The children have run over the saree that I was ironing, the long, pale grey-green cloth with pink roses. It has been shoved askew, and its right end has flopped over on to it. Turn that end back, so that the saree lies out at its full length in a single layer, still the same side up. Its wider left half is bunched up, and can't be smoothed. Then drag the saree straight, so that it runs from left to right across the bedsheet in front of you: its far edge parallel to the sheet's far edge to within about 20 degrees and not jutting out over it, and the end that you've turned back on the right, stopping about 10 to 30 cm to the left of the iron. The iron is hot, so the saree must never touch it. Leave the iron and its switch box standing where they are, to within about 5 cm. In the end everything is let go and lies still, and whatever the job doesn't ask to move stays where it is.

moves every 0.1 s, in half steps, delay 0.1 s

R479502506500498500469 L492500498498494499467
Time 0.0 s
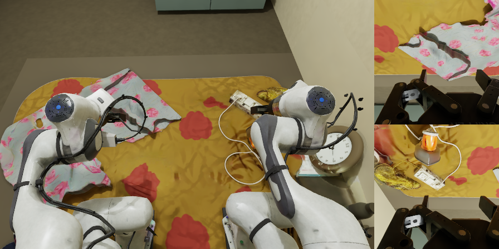C560 R579674368501587550400503498089e568633217 L426679361499589545400500498088e443633212

R461506513498496501469 L484500497497488497467
R422512525497492503470 L471502493493476494468
R391516536496488505486 L457502491490468493484
R361522546494486507500 L445502490486458490500
R344528553494486507500 L438502490484452489500
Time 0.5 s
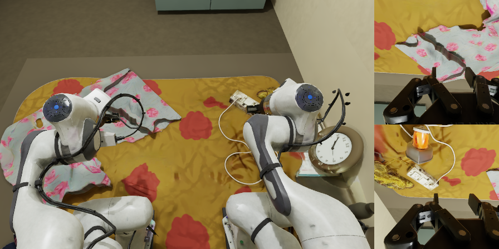C560 R567677371497588548400502491058e570629221 L422681359497590543401504485055e446632214

R337532557491486508500 L438502492483448489500
R334532561491486508500 L439504494483448489500
R335536563491486508500 L443506495483448489500
R335536563491486508500 L445508496481448486500
R335540563489486507500 L449512495481448486500
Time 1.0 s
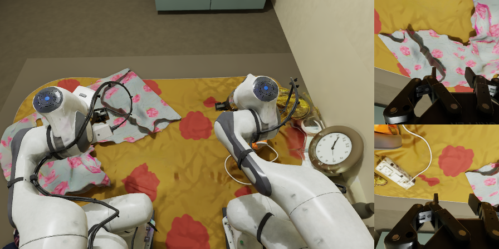C560 R537684379489589544402499479058e573618236 L411683356492594533412509454055e452626220

R335542563489484509500 L451512496481448486500
R332546565489484509500 L454514499483448487500
R332548565491486510500 L457516498484448485500
R332552565491486510500 L461520499484448485500
R333554563491486510500 L463522499484448483500
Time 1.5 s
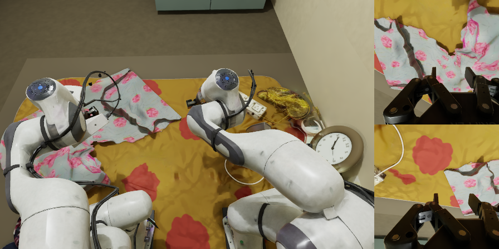C560 R511693388482591538405495468058e569608257 L403686354490597522429509430055e456620229

R333556563489484509500 L466524500484448483500
R333558563489484509500 L466524500484448483500
R331560562489484509500 L470526502484448483500
R331562562491484510500 L470528502484448483500
R333564563491484510500 L474532505484448483500
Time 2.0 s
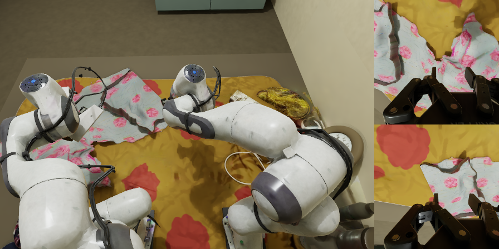C560 R482704397475592531410490457058e559607284 L395692353493599511456507411055e457614240

R335566561491484510500 L475534505484446483500
R337568564491482510500 L477536506484446483500
R339570564491480508500 L478538504484446483500
R340572567493476508500 L480540504486448483500
R340576567494474507500 L482542505487448481500
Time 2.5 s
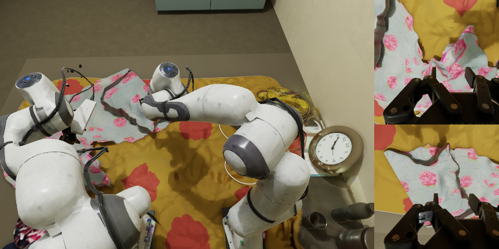C560 R453718405467592521417481448058e546615309 L390700351499600500488500401055e454609252

R343580566491472508500 L486540506488452484500
R344582562489470507500 L489536507488456484500
R359576558492478506500 L493526508491466487500
R375570556497484503500 L497518510493474489500
R403552546499490502500 L502506509496484493500
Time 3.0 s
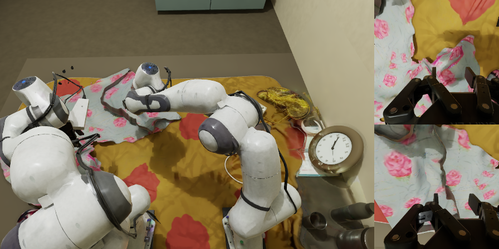C560 R427733413460591510426475438058e533634329 L387708351507600494514493401055e450607261

R425538536500494500500 L503498509498490493500
R455516526 L506494508499492496500
R478500518 L506492508499494496500
R492492512 L506492508499496496500
R502490509 L507494506499496496500
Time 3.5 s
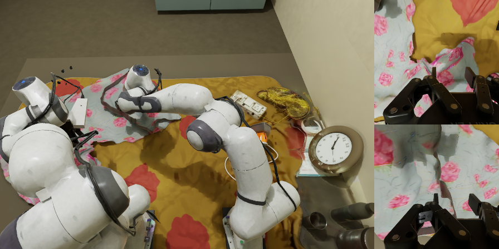C560 R415741418458590508429473436058e525647335 L387709351508599493518492402055e448606263

R503490505 L505494506
R503494505 L501498504
R501494502
hold
hold
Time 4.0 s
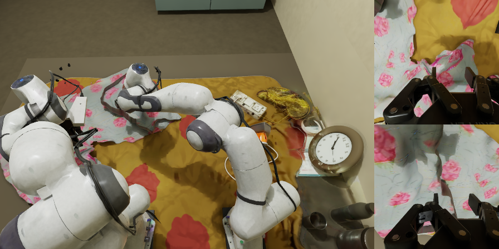C560 R415739419459591508429474435058e525647335 L387708352510599493520491402055e448606264

hold
hold
hold
hold
hold
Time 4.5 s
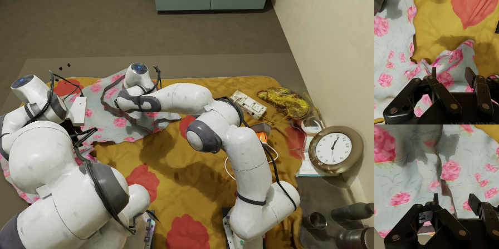C560 R415739418459591509428474435058e525648335 L387708352510599493520491402055e448606265

R499524504
R496546505
R493570508
R490582512
R485580514
R485572514
